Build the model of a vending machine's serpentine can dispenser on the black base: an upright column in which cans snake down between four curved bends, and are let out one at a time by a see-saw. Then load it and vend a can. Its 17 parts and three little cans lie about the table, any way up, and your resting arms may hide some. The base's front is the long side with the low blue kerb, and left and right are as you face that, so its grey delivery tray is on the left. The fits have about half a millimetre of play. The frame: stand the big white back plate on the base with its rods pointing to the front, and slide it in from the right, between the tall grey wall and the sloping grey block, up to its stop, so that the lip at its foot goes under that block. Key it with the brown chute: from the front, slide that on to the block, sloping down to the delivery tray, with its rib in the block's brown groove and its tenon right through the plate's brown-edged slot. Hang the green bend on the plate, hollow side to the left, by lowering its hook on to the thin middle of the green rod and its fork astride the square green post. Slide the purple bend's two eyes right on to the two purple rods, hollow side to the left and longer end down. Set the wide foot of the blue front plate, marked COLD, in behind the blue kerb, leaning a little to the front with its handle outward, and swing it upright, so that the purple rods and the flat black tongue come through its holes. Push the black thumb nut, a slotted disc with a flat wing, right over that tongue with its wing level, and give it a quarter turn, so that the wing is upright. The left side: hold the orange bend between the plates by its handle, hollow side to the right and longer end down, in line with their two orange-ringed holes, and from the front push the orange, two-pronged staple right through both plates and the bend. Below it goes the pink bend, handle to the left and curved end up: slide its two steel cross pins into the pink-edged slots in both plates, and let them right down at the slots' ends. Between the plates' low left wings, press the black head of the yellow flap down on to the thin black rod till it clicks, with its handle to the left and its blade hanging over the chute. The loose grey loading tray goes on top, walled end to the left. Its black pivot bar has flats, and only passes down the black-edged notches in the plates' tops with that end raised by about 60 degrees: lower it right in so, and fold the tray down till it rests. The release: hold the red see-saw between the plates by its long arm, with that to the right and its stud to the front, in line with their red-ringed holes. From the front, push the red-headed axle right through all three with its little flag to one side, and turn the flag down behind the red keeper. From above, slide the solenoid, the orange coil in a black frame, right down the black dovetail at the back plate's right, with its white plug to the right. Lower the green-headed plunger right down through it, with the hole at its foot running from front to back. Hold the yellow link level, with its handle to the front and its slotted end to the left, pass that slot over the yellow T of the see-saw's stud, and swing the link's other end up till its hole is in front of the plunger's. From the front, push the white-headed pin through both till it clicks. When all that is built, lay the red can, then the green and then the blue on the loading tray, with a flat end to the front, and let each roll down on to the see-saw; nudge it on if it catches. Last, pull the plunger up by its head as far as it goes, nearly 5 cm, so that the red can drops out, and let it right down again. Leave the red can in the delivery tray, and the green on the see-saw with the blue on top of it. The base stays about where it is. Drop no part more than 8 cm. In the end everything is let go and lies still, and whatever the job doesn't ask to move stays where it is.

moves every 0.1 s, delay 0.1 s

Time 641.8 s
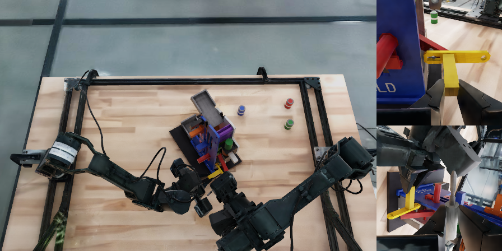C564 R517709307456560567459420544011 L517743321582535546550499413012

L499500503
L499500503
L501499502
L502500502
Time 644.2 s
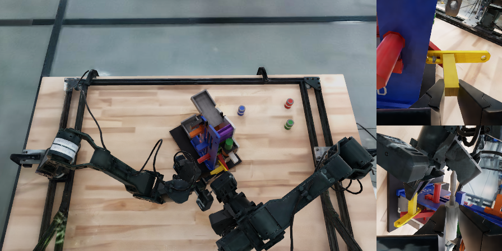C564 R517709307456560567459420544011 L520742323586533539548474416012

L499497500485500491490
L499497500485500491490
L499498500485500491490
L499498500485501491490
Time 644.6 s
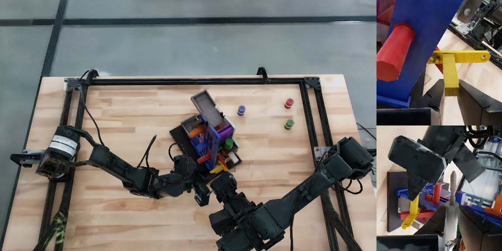C564 R517709307456560567459420544011 L520741322590529533543451424012

L499497500484501491490
L499498500484501491490
L499498500485500491490
L499498501485500491490
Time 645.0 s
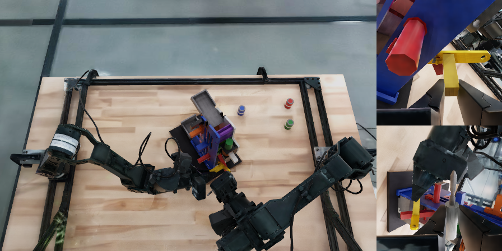C564 R517709307456560567459420544011 L520739322594523527535431437012

L499498501485500491490
L499499500485501492490
L498499501486501492490
L498498501486501491490
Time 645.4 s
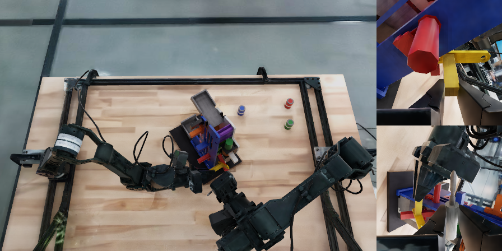C564 R517709307456560567459420544011 L520738322596517523526416453012

L498499501486500491490
L499498501485500492490
L499499501485501492490
L498499501486501492490
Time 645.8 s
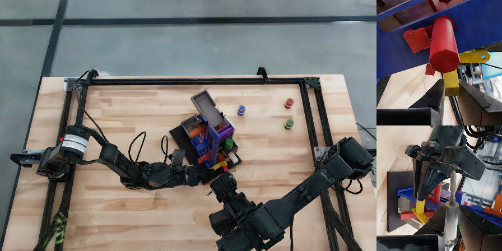C564 R517709307456560567459420544011 L519737323597509521515406471012

L498499501486501492490
L498499501486500492490
L499500501491500495490
L499500500497500498490
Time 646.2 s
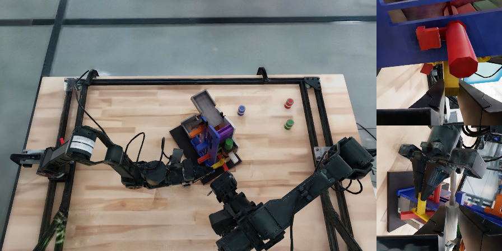C564 R517709307456560567459420544011 L519736323598502519504401489012

hold
hold
hold
hold
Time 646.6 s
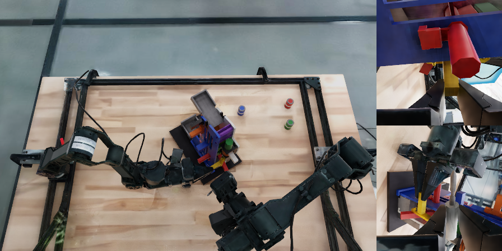C564 R517709307456560567459420544011 L519736323598501519503401490012

hold
R500501499500499499490
R502505499500498496490
R503512496499495492490
R505519494499492488490
R506523492499489485490
R508527490499486482490
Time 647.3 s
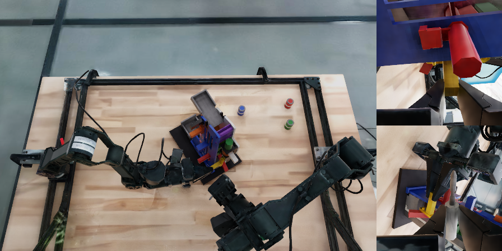C564 R518714306459566563446426541011 L519736323598501519503401490012

R510530489499484479490
R512533488499481478490
R514534486498479478490
R516535485497478478490
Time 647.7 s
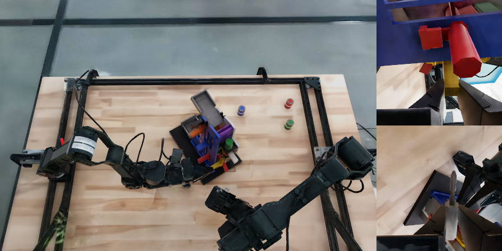C564 R521727301466578553420447527011 L519736323598501519503401490012

R517533485496477478490
R518532484495476479490
R519530484494475480490
R519528484493475482490
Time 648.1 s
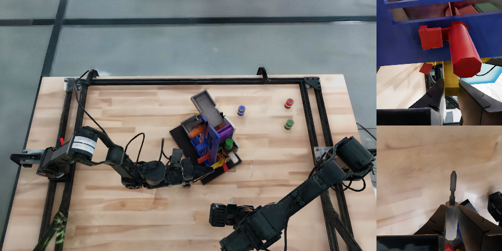C564 R527741295477589539403475500011 L519736323598501519503401490012

R519525485493476484490
R519522486493478486490
R517519488493480488490
R514515490494482490490
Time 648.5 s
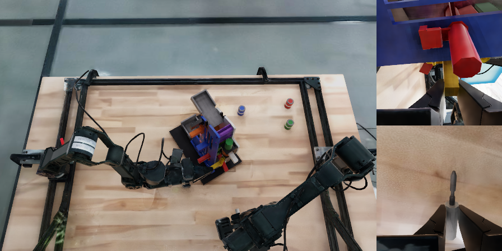C564 R535751289488596524404495471011 L519736323598501519503401490012

R512512491495485493490
R509508493496489495490
R506505496497494497490
R502502498499497499490
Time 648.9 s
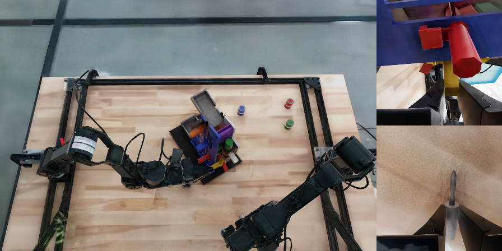C564 R539756285493599516411501454011 L519736323598501519503401490012

hold
hold
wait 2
R499503500499500500490
R500506500499501499490
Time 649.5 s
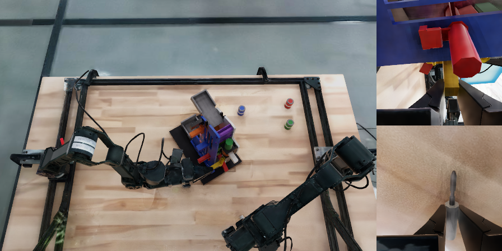C564 R539756285494599515412501453011 L519736323598501519503401490012

R501506500
R500505500498500500490
R500505500
R500504500
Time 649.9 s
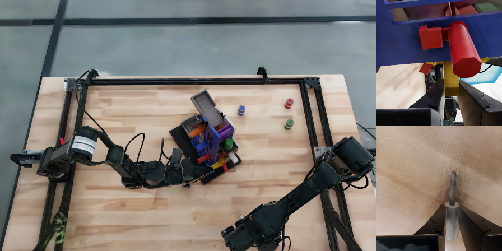C564 R539758285494599513412501453011 L519736323598501519503401490012

R500503499
R501504500500501499490
R500503500
hold
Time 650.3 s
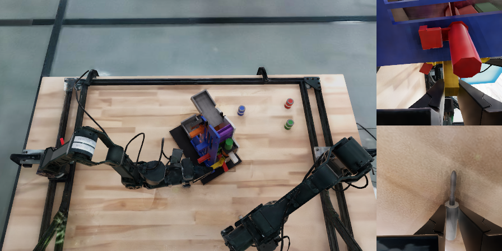C564 R539760285495599513412501453011 L519736323598501519503401490012

hold
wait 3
R501501500500500500515
R501501500500500500515
R501501500500500500513
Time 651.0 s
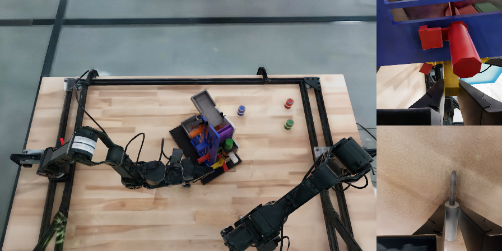C564 R539760285495599513411501453018 L519736323598501519503401490012

hold
hold
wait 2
R501492499
R501483499
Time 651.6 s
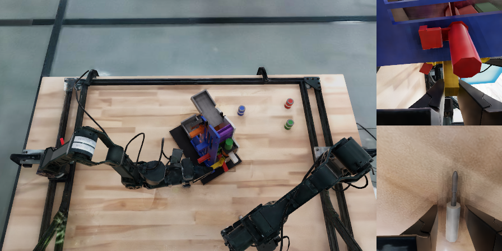C564 R539760285495599512411501453025 L519736323598501519503401490012

R501474498499503500500
R501471498499506500500
R500479499498512501500
R500489500498517501500
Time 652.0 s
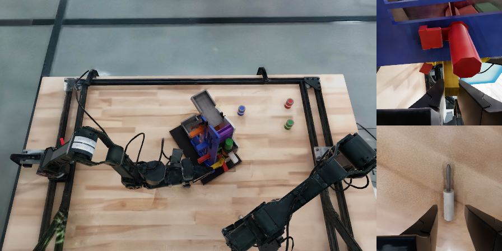C564 R540751285496599512409501459025 L519736323598501519503401490012

R499496501498519501510
R499497502498520500510
R498498502498520500506
R498499501498520500500
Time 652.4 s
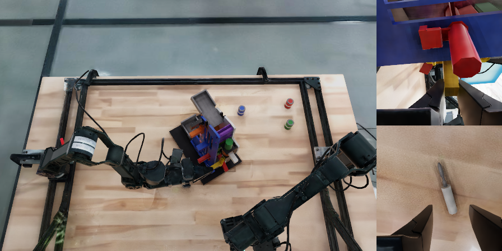C564 R539748286497599510401499484034 L519736323598501519503401490012

R499499502498519501500
R499498502498519501500
R499498501498520500500
R499499501498520500500
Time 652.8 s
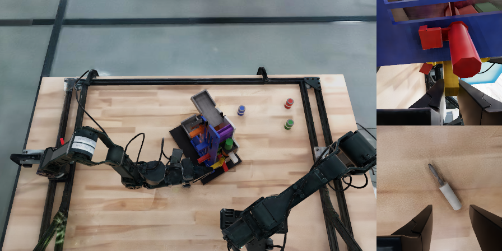C564 R540748287499600509401498511034 L519736323598501519503401490012

R499499502498520500500
R499499503498520500500
R498498502498520500500
R499498501498519500500
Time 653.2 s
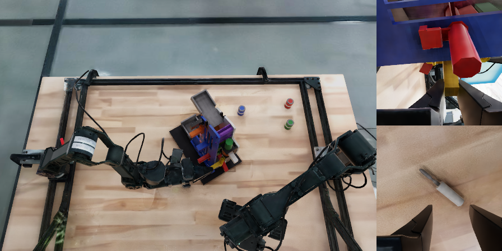C564 R540748288501600506408499538034 L519736323598501519503401490012

R499498501498519500500
R499499501499519500500
R499498501499520500500
R498497502498520500500
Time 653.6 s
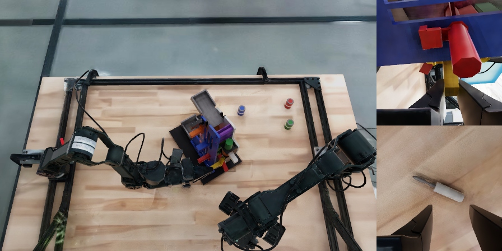C564 R540747289503600504421499562034 L519736323598501519503401490012

R499498502498520499500
R499499502499520499500
R499499501499520499500
R499499502499520499500
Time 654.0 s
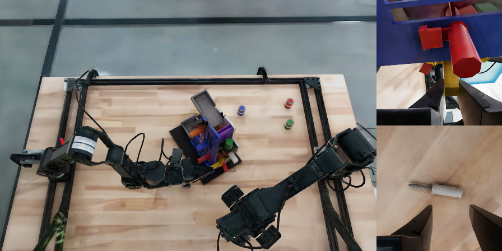C564 R541747290504600502441501581034 L519736323598501519503401490012

R498498502499519500500
R499498502499519500500
R499498501498519499500
R499499501498520499500
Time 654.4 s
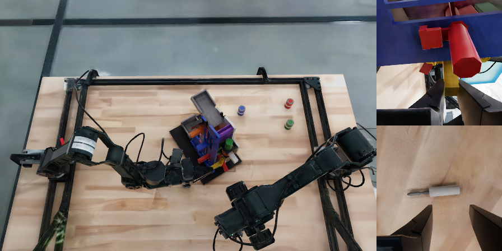C564 R541747291505600499465502594034 L519736323598501519503401490012

R499498501499520499500
R499498502499520499500
R498498502499520499500
R499499502499520499500
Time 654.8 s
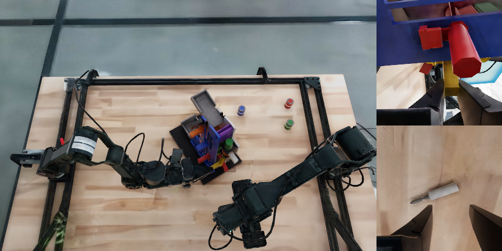C564 R541746291506600497493504600034 L519736323598501519503401490012

R499498501499519499500
R499498502499519498500
R498498502499520498500
R498498501499520499500
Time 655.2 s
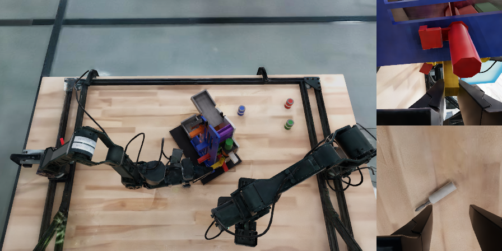C564 R542746291506600494520505598034 L519736323598501519503401490012

R498498502499520499500
R499498502499519498500
R499498502499519498500
R499498501499519498500
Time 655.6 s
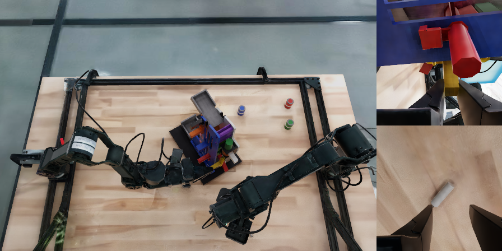C564 R542745291506599492546505589034 L519736323598501519503401490012

R498498501499520498500
R498498502500520498500
R499498502500520498500
R499498502499520498500
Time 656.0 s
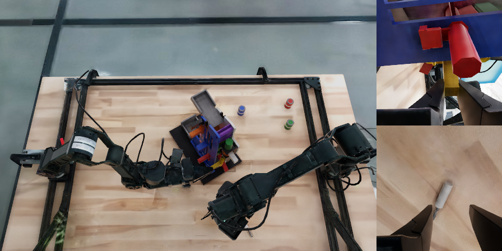C564 R541744291507599490568503573034 L519736323598501519503401490012

R499498502499520498500
R499498502499519498500
R499502500500513498500
R500505500500506499500
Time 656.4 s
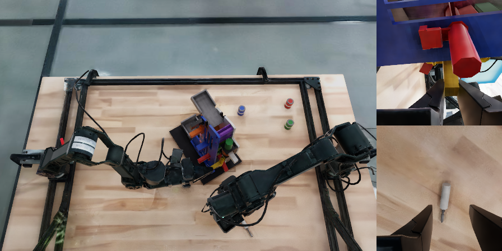C564 R541744291506599487585501552034 L519736323598501519503401490012

R500505499
R500505499500502500500
R500505499
R500505500500502500500
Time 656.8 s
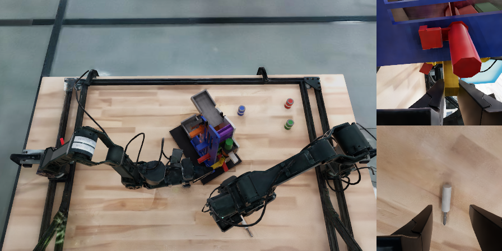C564 R541746291506599487587501549034 L519736323598501519503401490012

R500505500
R501503500
hold
hold
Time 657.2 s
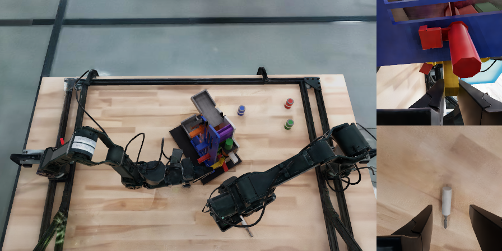C564 R541747291506599487588501548034 L519736323598501519503401490012

hold
R501509498500501500500
R501518497
R501518498
R500514498499500500500
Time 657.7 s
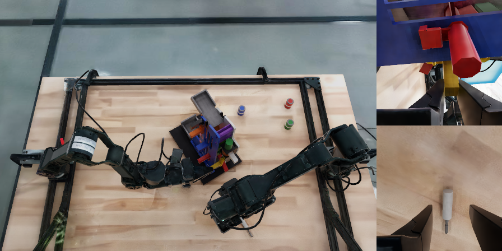C564 R542752290506599487588501547034 L519736323598501519503401490012

R501512498
R500510498
R500508499
R500505500
